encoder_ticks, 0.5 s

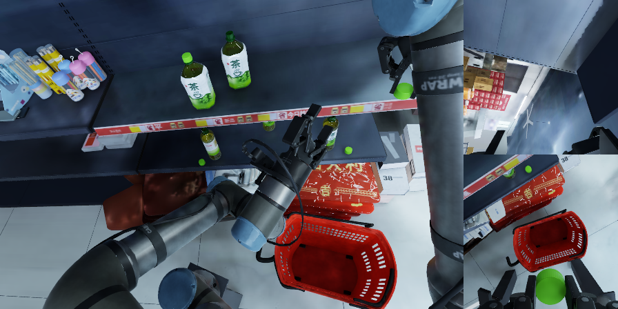R joints -54 -113 -19 -138 92 46, 499 -98 277, -1 0 -100, -18 -98 0, 31. L joints -106 -86 -132 54 88 -106, 449 33 218, 92 -26 28, -19 34 92, 87. Camera 71 0 674, 42 35 -83, 38 -91 -19
1438,765,1828,472,3093,2576,31,842,1075,545,2658,3054,842,87

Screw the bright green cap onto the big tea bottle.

1438,765,1828,472,3093,2576,0,908,1039,585,2593,3110,1127,88
